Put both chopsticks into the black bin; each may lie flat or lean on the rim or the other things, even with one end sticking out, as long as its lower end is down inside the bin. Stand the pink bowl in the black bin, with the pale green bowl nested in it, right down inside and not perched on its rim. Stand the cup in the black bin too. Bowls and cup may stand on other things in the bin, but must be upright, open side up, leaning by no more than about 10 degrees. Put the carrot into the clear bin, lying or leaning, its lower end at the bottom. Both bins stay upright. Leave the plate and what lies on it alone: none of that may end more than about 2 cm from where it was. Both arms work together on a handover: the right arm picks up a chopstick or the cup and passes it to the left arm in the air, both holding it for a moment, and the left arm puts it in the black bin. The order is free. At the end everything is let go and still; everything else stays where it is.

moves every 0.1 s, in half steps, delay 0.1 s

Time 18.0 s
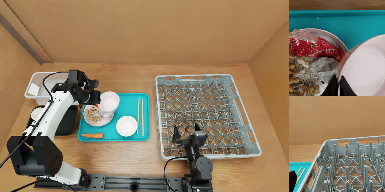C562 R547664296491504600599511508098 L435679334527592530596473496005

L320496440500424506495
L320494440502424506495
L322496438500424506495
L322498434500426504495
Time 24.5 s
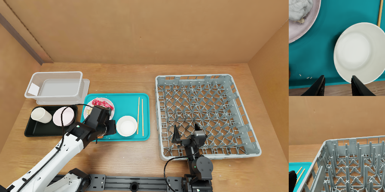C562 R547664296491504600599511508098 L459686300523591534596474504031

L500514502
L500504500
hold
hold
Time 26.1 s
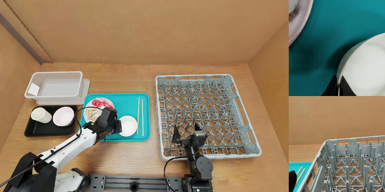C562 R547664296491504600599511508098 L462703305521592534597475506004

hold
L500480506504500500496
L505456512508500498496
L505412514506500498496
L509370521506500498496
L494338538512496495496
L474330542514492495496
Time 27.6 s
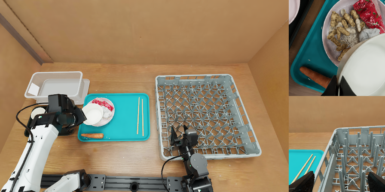C562 R539667295483515597598511516059 L420678308504593536586478547004

R406500502433528486495 L347472519508470500496
R400498506433534488500 L345470519508470500496
R398508510434534494477 L345482521510468501496
R394518510434530502477 L347496521510466503496
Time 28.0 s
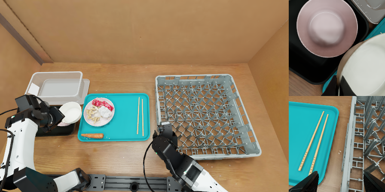C562 R516674292490567574599498515044 L390678308495594535570478568004

R410550507432524506489 L393534518510480501496
R418576503428518506500 L433564516508492502496
R442588503446510507500 L477576509
R459584510467508510500 L500586496500504494496
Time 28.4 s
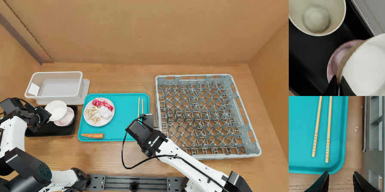C562 R503684294502590543600495506028 L371686311487592538560477576004

R475562514487506511500 L506568496500504494496
R489550513492504506500 L502548498
R502536504494504500500 L500524500
R510526497494504496500 L500510500
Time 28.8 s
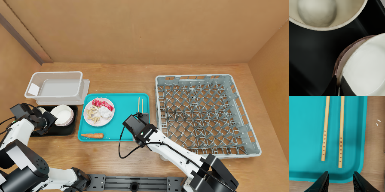C562 R498693296498593535600501505028 L372697311488592537560477577004

R508516496
R508514498
R508512498
R508512498
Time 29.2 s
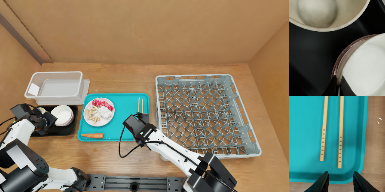C562 R498694296498594534600500504028 L372698311488592537560477576004

R508512498
R508512498
R508512498
R508512498
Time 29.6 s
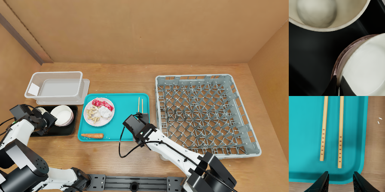C562 R498695296499594534600500504028 L372698311489592538561476576004

R508508500
R504504500
hold
hold
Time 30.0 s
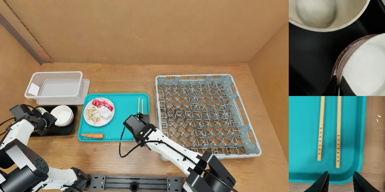C562 R499696296500594533600499503028 L372698311489592538561476575004

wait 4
L502502500500502500524
L502502500500500500524
L502502498498500500516
L500502496
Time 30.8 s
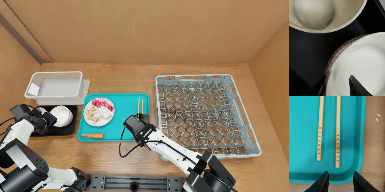C562 R499696296500595533600499503028 L372698311490591539561475575027

L500502496
L500500496
L499474490500500504500
L497446486504500506500
L513402477502500504500
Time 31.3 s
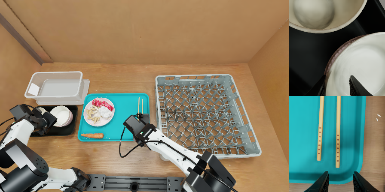C562 R499696296500595533600499503028 L372698311491592538561475575027

L521360475502500506500
R500512506 L559362482499478510500
R501524510 L597388486493456514500
R501540514 L635440476483436511500
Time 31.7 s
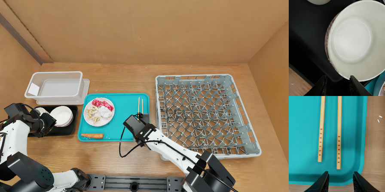C562 R498696296499594533600500503028 L379688304496595532560477577027

R501546514500500498500 L638474462477422511500
R501546514 L631498450475414510500
R501542512 L625502453479410511500
R501536512498500498500 L594518466489416515513
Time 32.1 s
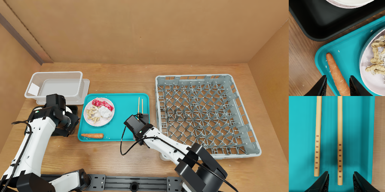C562 R498705299499594534600500501028 L412684298492599510541494591027

R501532512 L571538476493424514513
R500526508 L529548484497442512506
R500520506 L504542492503462512500
R500512502 L488518501507476512500
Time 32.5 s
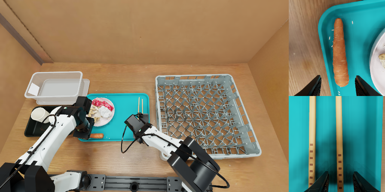C562 R498710301500594534600500499028 L426691293488599497515505599039

R500504500 L488500501507488512500
R500502500 L488490507509494512500
L490488507507496510500
L490486505507496510500
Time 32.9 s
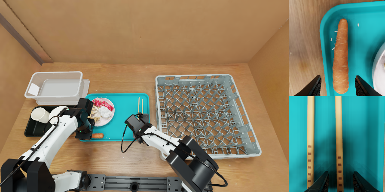C562 R498711302500594534600500499027 L426695293487599496507505600039

L490486505507498510500
L490486507507498510500
L490486507507498510500
L490486507507498510500
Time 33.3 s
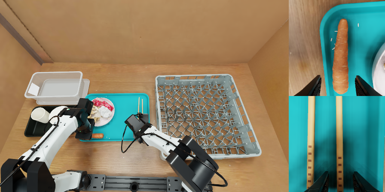C562 R498711302500594534600500500027 L426695293487599496506505600039

L490486505507498510500
L490486507507498510500
L490486507507498510500
L490486507507498510500
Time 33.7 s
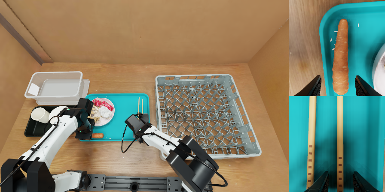C562 R498711302500594533600500501027 L426695293487599496506505600039

L490486507507498510500
L490486507507498510500
L490488505506498508500
L492488506506498506500
L496488504506500504500
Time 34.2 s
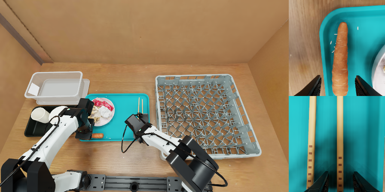C562 R498711302500594533600500501027 L425695293484599496505505600039

L498488504
L498490504
L498490504
L500490504
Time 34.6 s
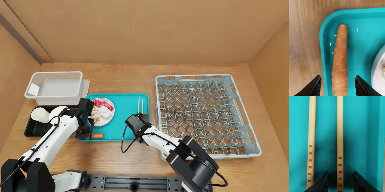C562 R498711302500594533600500501027 L424694293483599497505504600039

L500490504
L500490504
L498490504
R500500498500500500472 L490516505
R498500498500500500472 L482544505
R502500500500502498493 L474570498500504500500
R502500500500500498495 L467580492494506500500
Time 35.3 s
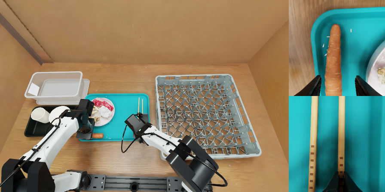C562 R497711302499594533600500501006 L424698295483599502505499600039

R502500500500500498495 L471572488490506501500
R502500500500500498495 L475558487490508501500
L483534489492506500500
L489518491494506500500
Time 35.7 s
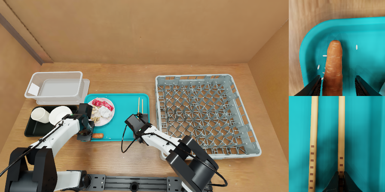C562 R497711302499594533600500501006 L420708295483599501506500600039

L492510492496504500460
L494508494496502500460
L494508494496502500478
L494508494496502500478
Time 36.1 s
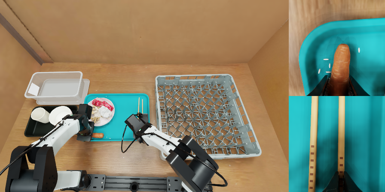C562 R497711302499594533600500501006 L420709295483599501507501600023

L494508494496502500478
R498482504504500500495 L492484500500502500490
R496462508506500502495 L490460509506502502490
R495436510506502504495 L491416511506502502490
R491410513508500506495 L493378518508502502490
R483374517513500509495 L490352533510502499490
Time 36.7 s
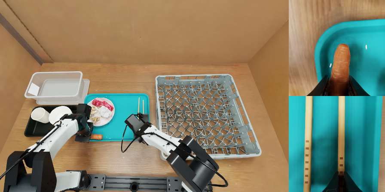C562 R499709300503595530600497501006 L420703292483598497507504600023

R477348523515500511495 L488346537510502499490
R463344518515498511495 L473358560512516503490
R451350511513496511495 L461370582517532509490
R444386505513474511495 L441400616519554517490
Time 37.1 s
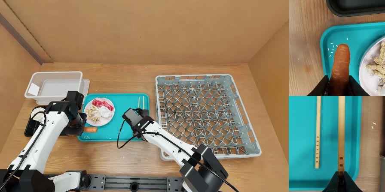C562 R499692300504596528600495501006 L418679298482598501510501600023

R438414500513454513495 L426428633517570523490
R437438490511436511495 L416452643514580529490
R431444484509426510495 L413458649514586531490
R421448483511420511495 L414468645512586531490
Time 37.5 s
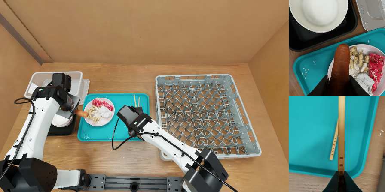C562 R493686300499596528599496517006 L409669317477596517534492594023

R411452483511416513495 L418476639510584531490
R409460481509416512495 L424486635510582529490
R407466479509416510495 L432492636510582527490
R407476477507416510495 L434498634512582525490
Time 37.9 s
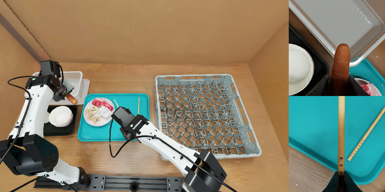C562 R482684296485596524582499557006 L394666344473589537570492571023

R408478475507414510495 L436500636514582525490
R413476477507420510495 L445524621509576521490
R414474477507424512495 L454544607507570518490
R425472480507436512495 L474574572501554510490
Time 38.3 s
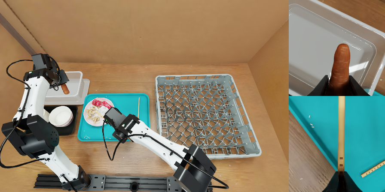C562 R471685293477596515555500583006 L383671364478583551590498543023

R437472482507444510495 L487588545498540504490
R455470487507462510495 L494594526496530498490
R469470490505476510495 L495608514492524496490
R477468491504486508495 L494618506490518495490
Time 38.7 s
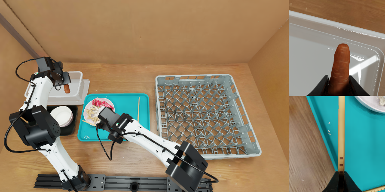C562 R464686291472596509534501594006 L381683372484583554597501526023

R478468493504492508495 L494616502490516495490
R480470495504494508495 L494590500492514494490
R480472495504494508495 L494568500494512494490
R482472495504494508495 L494540500498510496490
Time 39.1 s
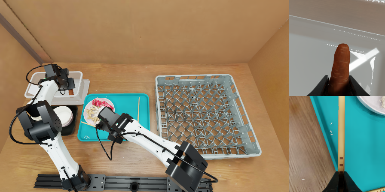C562 R464685291472596509532501595006 L381699373489586550598501520023

R482472495504494508495 L494524502500508496490
R482472495504494508495 L494514500502506498490
R482472495504496508495 L494514500500506496490
R482472495504496508495 L494516498500506496490
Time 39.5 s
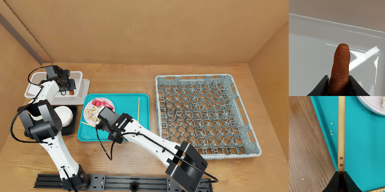C562 R464685291472596509531501595006 L381702373489586550598501519023

R482472495504496508495 L494514498500506496490
R482472495504496508495 L494516498
R482472495504496508495 L494514498
R482472495504496508495 L494516498
R484472497504496508495 L494514498
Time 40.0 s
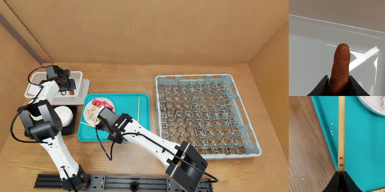C562 R463685291472596509531501595006 L381702373490586550598501518023

R488476501502498506495 L494516498
R494482500 L494514498
R496484500 L494516498
R498488498 L494514498
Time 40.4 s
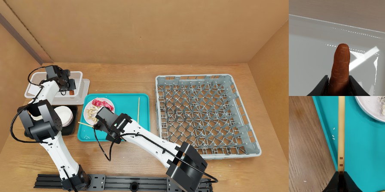C562 R461683291470595509530500595006 L381702373490586550598501518023

R498488498 L494514498
R498488498 L494514498
R498488500 L494514498
R498488500 L494514498
R498490500 L494514498
R500490498 L496508500
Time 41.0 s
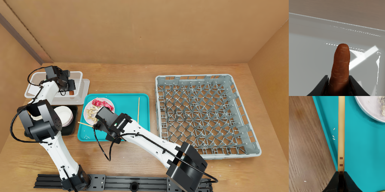C562 R461683291470595509530500595006 L380703373491586550598500517023

R500492498 L498504500
R500492498 L498504500
R500490498 L498506500
R500492498 L498506500
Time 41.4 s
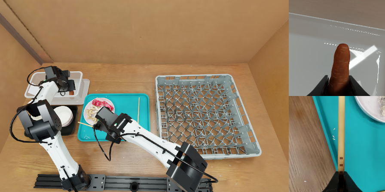C562 R461683291470595509530500595006 L380703373492586550599499516023

R500492498 L496506500
R500492498 L496506500500500500514
R500492498 L498504500500500500514
R500492498 L498506500500498500511
R500492498 L498504500
R500492500 L498506500
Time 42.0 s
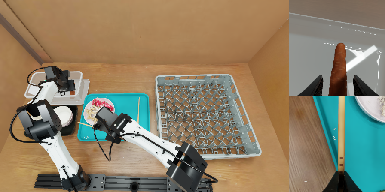C562 R461683291470595509530500595006 L380703373492586550599499516035

R500492500 L498506500
R500492500 L496480506504500502500
R500492500 L495456512508500504500
R500492500 L496414500510494503500
R500492500 L499374486514488505500
R500492500 L506332472522482507500
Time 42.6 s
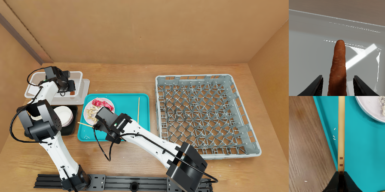C562 R461683290470595509530500595006 L381702372493587549599499516035

R500492500 L513306455527478508500
R500494500 L541338413508458496500
L563384382487442483500
L586428367477430475500
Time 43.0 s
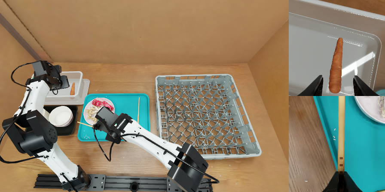C562 R461682290469595509530500596006 L382680364488583554597499525035

L592446364479424475500
L588452359479418475500
L586452357479416477500
L586452359481414477509
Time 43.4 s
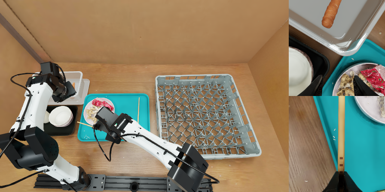C562 R461682290469595510530500596006 L399673340488595529584494554035

L588456361481414477509
L586464367481416479505
L585472375481420479500
L578498401487434481500
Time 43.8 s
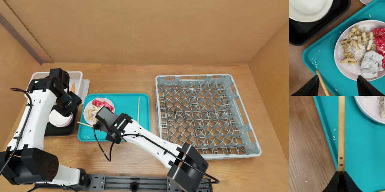C562 R461682290469595510530500596006 L415667313493600505554500584044

L572522424493448484500
L555536449495464490500
L540534468500476496500
L523518485504486500500
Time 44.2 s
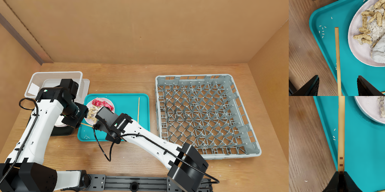C562 R461682290469595510530500596006 L425671302500600496535503594044

L513502487504490502500
L506492492504494502500
L504490494504496502500
L504492494
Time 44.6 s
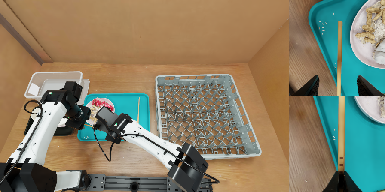C562 R461682290469595510530500596006 L427674300501600496530504595044

L504492494
L504490494
L504492494
L504492494
L504492494
L504492494
L504492494
L504492494
L502496496
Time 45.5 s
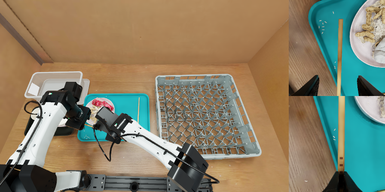C562 R461682290469595510530500596006 L427673300501600496530503595044

hold
hold
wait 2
L502520500
L504542500
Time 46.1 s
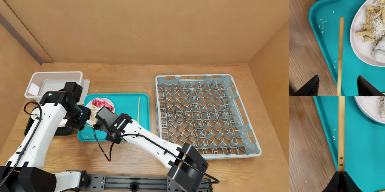C562 R461682290469595510530500596006 L428673300501600497529502596044

L506556500
L506558498
L504548498
L504542498
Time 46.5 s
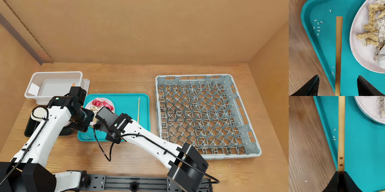C562 R461682290469595510530500596006 L429682300501600498529501596044

L502526500
L500514500
L498508500498500500460
L498508502498500500460
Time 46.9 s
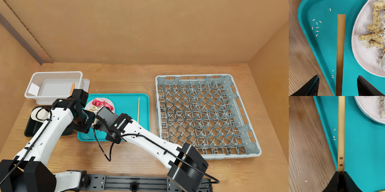C562 R461682290469595510530500596006 L430685300501600498529501596033

L498508500498500500479
L498506500
L498506500
L498506500
L498506502
L498506502
L498506500
L498506500
L498506502
L498506502
L498506502
L498506500
L498506502
L498506502
L498506502
L498506502
L498506502
L498506500
L498506500
L498504500
L498504500
L498504500
L498504500
L500504500
hold
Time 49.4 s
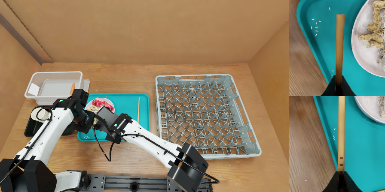C562 R461682290469595510529500596006 L430686300501600498529501596004

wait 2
L496502500
hold
R498498500500500502525
R498498500500500502525
R500500500500500500517
L498496498
L500496498
